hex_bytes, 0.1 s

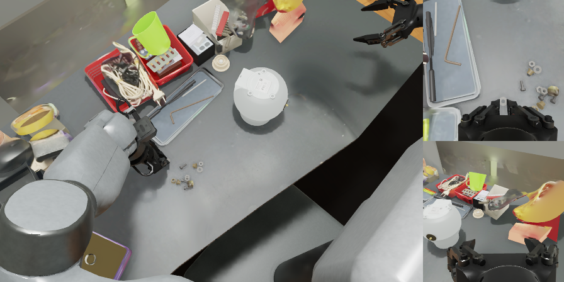R 352 753 598, -76 58 28, 33 -3 94, 89. L -119 961 327, 28 94 18, 54 0 -84, 15. Camera 973, 0 93 37, 100 0 0

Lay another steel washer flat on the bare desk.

80080080080080080000085380E7B17E380083DE63
